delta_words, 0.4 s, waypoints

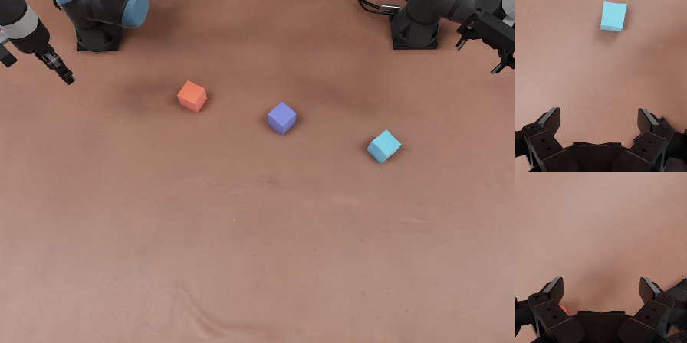R -494 768 538, 0 100 0, -72 0 69, 85. L 492 733 534, 0 100 0, -72 0 69, 85. Camera 1047, -2 94 33, 100 2 0

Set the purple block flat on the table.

R right 1 up 1 away 1 tipaway 0 close 1 L left 118 down 46 near 56
